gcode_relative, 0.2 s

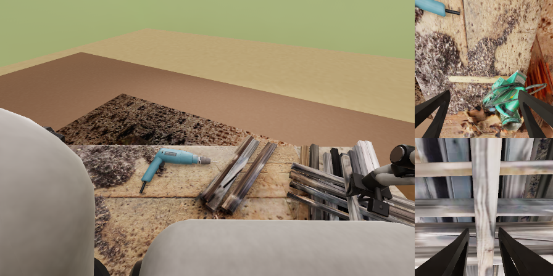R 339 -511 79, -1 0 -100, 43 90 -1, 37. L 280 469 348, 0 1 -100, -100 1 0, 89. Base. Camera 64 58 665, 71 0 -70, 1 -100 0

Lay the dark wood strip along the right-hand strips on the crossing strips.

T1 G91 G1 X-3.2 Y3.4 Z35.0 A0.2 B0.4 C0.2 S41.8
T2 G91 G1 X0.0 Y0.0 Z0.0 A0.0 B0.0 C0.0 S89.6
